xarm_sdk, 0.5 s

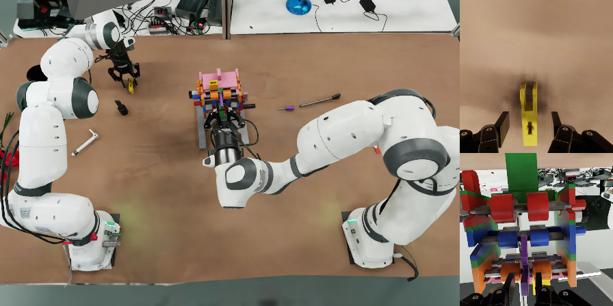R 360 27 326, 99 10 3, -10 99 4, 29. L 675 471 25, -33 -9 -94, 22 -97 1, 50. Camera -177 3 1172, 39 0 -92, -1 -100 0
right.set_servo_cartesian([359.8, 26.6, 325.8, 51.7, 87.4, 57.5])
right.set_gripper_position(287)
left.set_servo_cartesian([674.9, 470.9, 24.7, 179.1, 19.7, 12.6])
left.set_gripper_position(498)

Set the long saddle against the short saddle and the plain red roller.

right.set_servo_cartesian([359.8, 26.4, 326.1, 52.1, 87.4, 57.9])
right.set_gripper_position(283)
left.set_servo_cartesian([674.7, 471.5, 25.2, 179.1, 20.0, 12.6])
left.set_gripper_position(0)
